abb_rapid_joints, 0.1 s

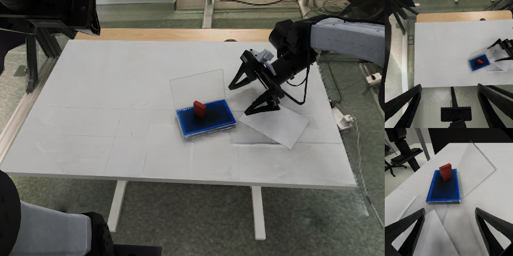R joints 25 155 131 -64 -61 -82, 401 41 35, -36 80 -48, 93 36 -9, 98. L joints 12 77 99 -83 6 12, 278 351 314, 49 -1 -87, -3 -100 0, 98. Camera -80 126 546, 59 6 -80, 6 -100 -3
T_ROB_R: MoveAbsJ [25.3,154.5,130.7,-64.2,-61.2,-82.0], vmax, fine, tool0;
T_ROB_R: g_MoveTo 98.2;
T_ROB_L: MoveAbsJ [11.7,77.0,98.9,-83.4,6.0,11.7], vmax, fine, tool0;
T_ROB_L: g_MoveTo 98.2;

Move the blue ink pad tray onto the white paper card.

T_ROB_R: MoveAbsJ [25.7,156.6,132.9,-68.0,-64.0,-84.5], vmax, fine, tool0;
